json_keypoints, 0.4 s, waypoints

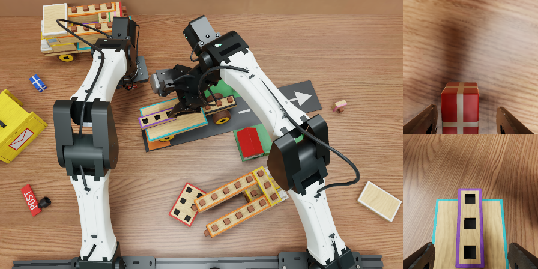R 383 109 146, -21 67 -71, 96 30 0, 61. L 522 230 22, 26 6 -96, 24 -97 1, 49. Camera 31 40 899, 34 -1 -94, -2 -100 0
{"right": {"points": [407.3, 28.2, 231.3, 343.9, 97.1, 146.0, 421.4, 121.0, 146.3]}, "left": {"points": [490.7, 222.5, 138.0, 530.4, 196.0, 22.6, 513.7, 263.2, 22.2]}}

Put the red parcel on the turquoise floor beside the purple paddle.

{"right": {"points": [406.3, 28.6, 230.7, 342.7, 97.1, 145.1, 420.8, 121.0, 145.2]}, "left": {"points": [489.7, 222.6, 136.1, 528.7, 198.2, 20.6, 512.6, 261.5, 20.3]}}
